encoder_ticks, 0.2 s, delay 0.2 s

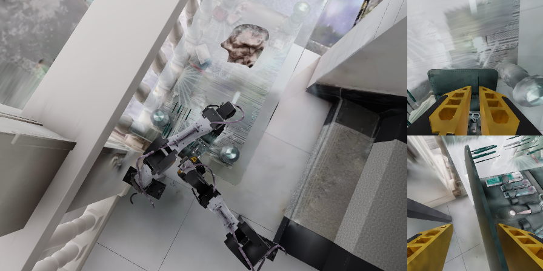R joints 70 117 61 13 3 1, 179 160 15, 29 67 -68, 92 -39 1, 66. L joints -25 126 103 -61 0 -13, 412 126 43, 10 -3 -99, -20 -98 1, 10. Camera 226 88 1043, 12 6 -99, 46 -89 0
2846,3380,2746,2191,2084,2062,66,1769,3486,3219,1358,2046,1902,10

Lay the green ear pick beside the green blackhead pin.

2845,3396,2726,2177,2076,2072,66,1762,3484,3196,1381,2038,1892,10
